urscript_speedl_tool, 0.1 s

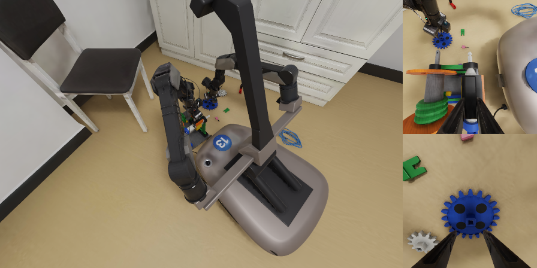R 78 994 953, -10 94 33, -96 -1 -27, 43. L -35 793 616, 15 98 12, 65 0 -76, 16. Camera 1061, 0 85 53, 100 0 0

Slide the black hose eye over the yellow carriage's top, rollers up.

speedl(in_tool([0.000, 0.000, 0.000, 0.00, 0.00, 0.00]), a=5) # right
rq_move(139) # right
speedl(in_tool([0.000, 0.000, 0.000, -0.03, -0.01, 0.00]), a=5) # left
rq_move(255) # left
